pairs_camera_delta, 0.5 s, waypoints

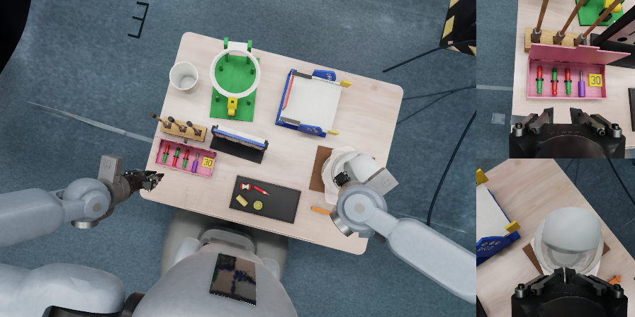R 305 65 942, 20 -12 97, 64 77 -4, 3. L -244 48 1009, 31 -14 94, 93 24 -27, 26. Camera 1138, 0 -5 -100

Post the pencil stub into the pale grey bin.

R: position x=-82 y=+18 z=+21 rotation rx=-3.7 ry=-2.0 rz=-34.7 grip=+17 | L: position x=+0 y=+0 z=+0 grip=+1
